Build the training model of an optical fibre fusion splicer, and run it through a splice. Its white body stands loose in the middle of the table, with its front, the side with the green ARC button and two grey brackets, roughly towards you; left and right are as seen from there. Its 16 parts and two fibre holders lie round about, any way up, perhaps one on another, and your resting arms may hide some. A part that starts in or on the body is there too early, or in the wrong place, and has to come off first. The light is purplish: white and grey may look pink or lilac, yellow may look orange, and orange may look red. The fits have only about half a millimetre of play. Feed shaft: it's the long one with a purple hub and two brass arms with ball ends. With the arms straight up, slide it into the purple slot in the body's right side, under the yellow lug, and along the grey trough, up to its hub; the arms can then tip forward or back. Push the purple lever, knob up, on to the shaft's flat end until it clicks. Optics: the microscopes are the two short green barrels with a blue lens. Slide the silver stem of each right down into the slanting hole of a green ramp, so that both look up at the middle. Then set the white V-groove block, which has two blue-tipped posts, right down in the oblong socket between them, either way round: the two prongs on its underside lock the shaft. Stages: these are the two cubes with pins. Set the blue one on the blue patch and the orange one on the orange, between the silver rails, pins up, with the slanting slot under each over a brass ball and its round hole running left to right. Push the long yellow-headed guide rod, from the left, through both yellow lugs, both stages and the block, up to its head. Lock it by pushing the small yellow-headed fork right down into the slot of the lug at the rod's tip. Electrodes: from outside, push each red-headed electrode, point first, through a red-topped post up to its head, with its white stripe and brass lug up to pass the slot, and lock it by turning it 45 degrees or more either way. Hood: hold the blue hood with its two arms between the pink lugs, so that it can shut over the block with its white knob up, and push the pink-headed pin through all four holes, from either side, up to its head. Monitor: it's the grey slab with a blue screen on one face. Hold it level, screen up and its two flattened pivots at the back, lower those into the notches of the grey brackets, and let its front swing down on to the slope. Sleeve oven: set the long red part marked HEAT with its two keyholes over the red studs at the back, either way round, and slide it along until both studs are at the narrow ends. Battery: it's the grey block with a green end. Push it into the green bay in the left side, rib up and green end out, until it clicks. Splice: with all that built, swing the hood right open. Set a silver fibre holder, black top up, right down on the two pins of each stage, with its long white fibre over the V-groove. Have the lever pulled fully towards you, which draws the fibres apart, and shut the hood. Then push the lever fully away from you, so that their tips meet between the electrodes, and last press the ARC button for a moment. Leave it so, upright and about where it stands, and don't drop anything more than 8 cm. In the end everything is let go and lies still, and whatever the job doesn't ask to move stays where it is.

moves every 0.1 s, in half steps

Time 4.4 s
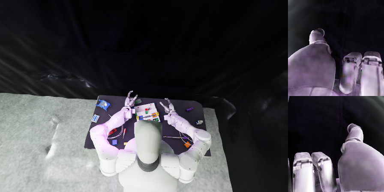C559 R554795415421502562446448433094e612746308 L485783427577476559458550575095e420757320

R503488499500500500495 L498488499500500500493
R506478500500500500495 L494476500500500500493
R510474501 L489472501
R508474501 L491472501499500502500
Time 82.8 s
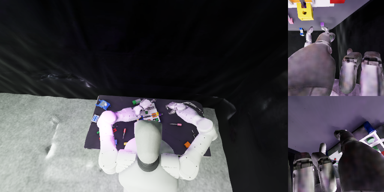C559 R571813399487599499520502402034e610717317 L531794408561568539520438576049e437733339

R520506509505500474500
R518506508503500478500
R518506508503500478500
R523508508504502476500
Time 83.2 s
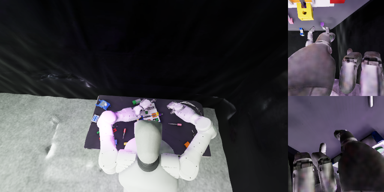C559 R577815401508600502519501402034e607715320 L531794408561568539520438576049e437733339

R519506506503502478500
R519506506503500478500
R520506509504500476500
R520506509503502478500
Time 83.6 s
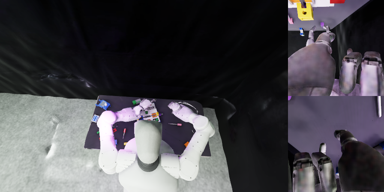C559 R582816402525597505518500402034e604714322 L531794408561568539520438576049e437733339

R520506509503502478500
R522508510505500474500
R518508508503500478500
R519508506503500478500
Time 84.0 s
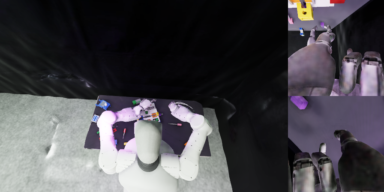C559 R586818404540592507517500402034e600715324 L531794408561568539520438576049e437733339

R521508507504500476500
R518508508503502478500
R516508508503502480500
R515508505503500480500
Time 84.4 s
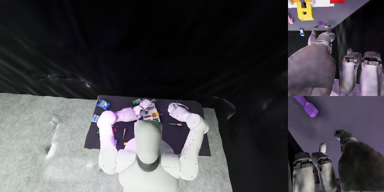C559 R591820406557582509516500401034e595717327 L531794408561568539520438576049e437733339

R515506505504500482500
R513504505503500486500
R513504505503500486500
R511504506503500486500
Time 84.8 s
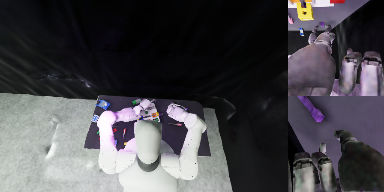C559 R594820407566575510516500401034e592719328 L531794408561568539520438576049e437733339

R509506503502500488500
R509504503501500490500
R509504503501500490500
R507504504501500490500
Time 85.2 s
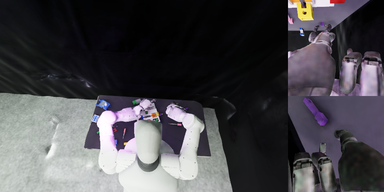C559 R597821408571570511515500401034e590721329 L531794408561568539520438576049e437733339

R504502501500500494500
R504502501500500494500
R508502503501500492500
R505502504502500494500
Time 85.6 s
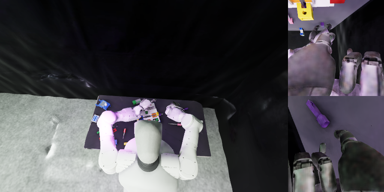C559 R598822408575565511515500401034e588723330 L531794408561568539520438576050e437733339

R505502504502502494500
R506502502501500492500
R506504502500500494500
R506502502502500494500
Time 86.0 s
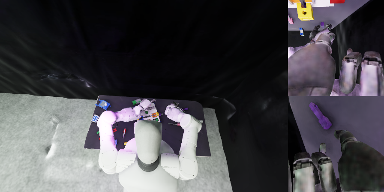C559 R599822409578561512515500401034e587725330 L531794408561568539520438576050e437733339

R506502502501500492500
R506504502501500492500
R504504501500500494500e501516498
R504502501e505512498
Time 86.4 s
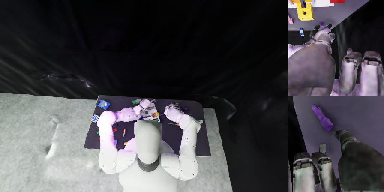C559 R601823409581557512515500401034e586727330 L531794408561568539520438576050e437733339

hold
hold
hold
hold
R508490501500500506490
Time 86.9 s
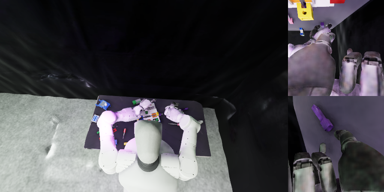C559 R601823409581558512515499401033e587727330 L531794408561568539520438576050e437733339

R516482503498498512490
R520478505498498512500
R520480505497498514500
R514486503499500508500
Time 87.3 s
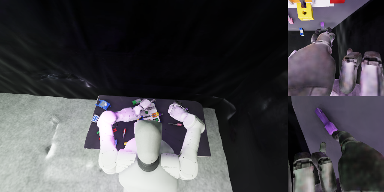C559 R605819410575565511516499401026e592722328 L531794408561568539520438576050e437733339

R514490503499500510500
R518492504499498516500
R524490504499498515500
R518494502498498512500
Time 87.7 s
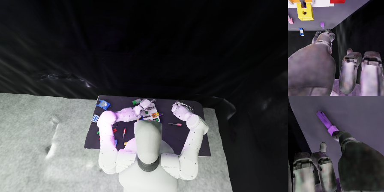C559 R608817410568572511517499401026e597719326 L531794408561568539520438576050e437733339

R514498503498498512500
R516500503498498512500
R516500503499498510500
R514500503499500510500
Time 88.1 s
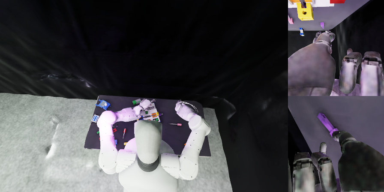C559 R612817411562578511518499402026e599719325 L531794408561568539520438576050e437733339

R512502502499500510500
R508502501500498506500
R506504502498498506500
R506506502498500506500
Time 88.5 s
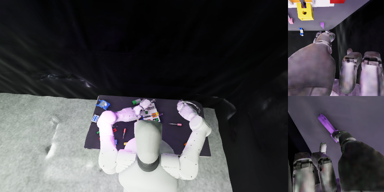C559 R614817411558581511519499402026e601720324 L531794408561568539520438576050e437733339

R506506500501500504500
R506504500501500504500
R506504502498500506500
R504506501
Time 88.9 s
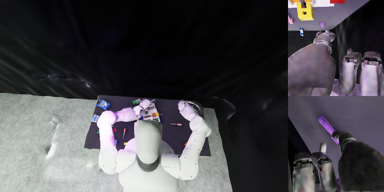C559 R615819411555583510519499402026e601721324 L531794408561568539520438576050e437733339

R504506501501500504500
R504504501500498506500
R504504499
R504504501499500504500
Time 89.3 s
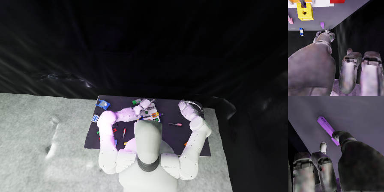C559 R616820411552585510520499402026e602722323 L531794408561568539520438576050e437733339

R504506501
R504506501501500504500
R504506501500498506500
hold
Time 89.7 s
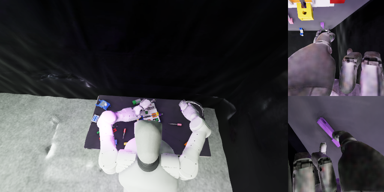C559 R617821412550586510520500402026e602724323 L531794408561568539520438576050e437733339

hold
hold
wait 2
R504510501
R509520503
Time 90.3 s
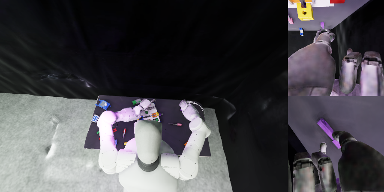C559 R618822412549586510520500402026e602725323 L531794408561568539520438576050e437733339

R512526502
R512524502
R510524501
R509522503
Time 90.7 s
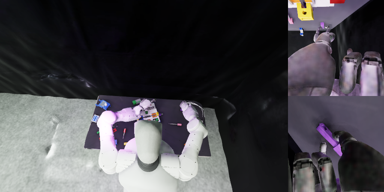C559 R621827413549586510520500402026e600731324 L531794408561568539520438576050e437733339

R508520503
R506516502
R504514499
R502508501500500500480
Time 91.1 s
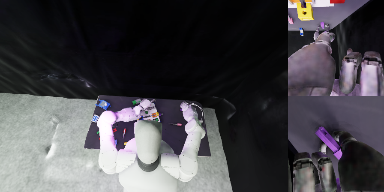C559 R623830413549586510520500402018e597736323 L531794408561568539520438576050e437733339

R500502500500500500480
hold
hold
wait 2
R500488500
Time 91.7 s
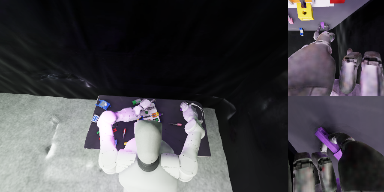C559 R622830413549587510520500402009e597736323 L531794408561568539520438576050e437733339

R500476500
R502472501
R502472501
R502472501
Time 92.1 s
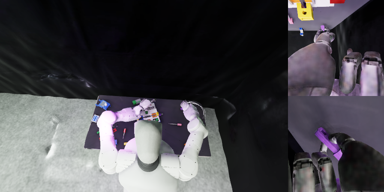C559 R622824413549587510520500402009e600730323 L531794408561568539520438576050e437733339

R504472501
R504484501
R502496501
hold
